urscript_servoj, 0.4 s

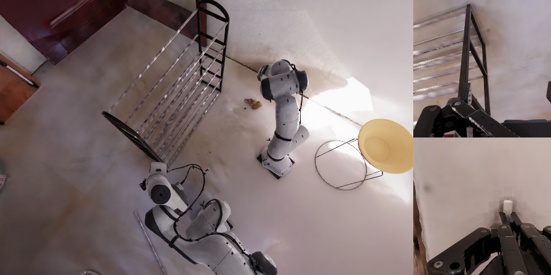R joints -9 31 -35 -130 37 151 -90, 350 -696 16, -1 -1 -100, -25 97 -1, 9. L joints -1 -62 10 -160 7 126 3, 354 353 404, 48 0 -88, 3 100 2, 88. Camera 46 272 1456, 24 -22 -95, -68 -73 0
servoj([-0.1608, 0.5417, -0.6123, -2.2604, 0.6386, 2.6395, -1.5651]) # right
rq_move(230) # right
servoj([-0.0202, -1.0891, 0.1666, -2.7865, 0.1166, 2.2012, 0.0517]) # left
rq_move(0) # left

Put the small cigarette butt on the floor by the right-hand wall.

servoj([-0.1603, 0.5366, -0.6129, -2.2614, 0.6372, 2.6351, -1.5568]) # right
rq_move(141) # right
